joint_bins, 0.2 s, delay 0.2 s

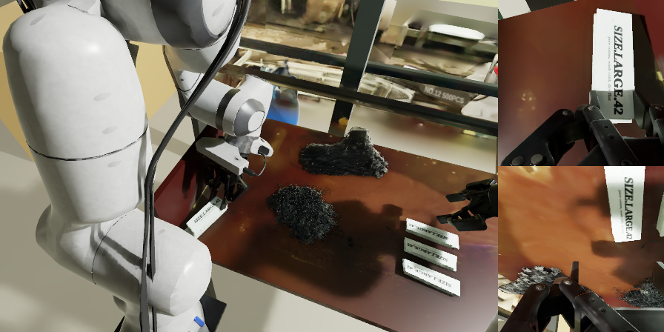R joints 78 -39 -101 -150 -6 155 -95, 450 -269 95, 19 55 -81, -96 28 -3, 72. L joints -2 11 2 -146 9 127 7, 302 280 32, -51 15 -85, 28 96 0, 37. Camera -119 12 731, 61 25 -75, 37 -93 -1

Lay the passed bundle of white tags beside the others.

133 132 137 122 136 142 143 209 128 120 128 128 127 121 129 0
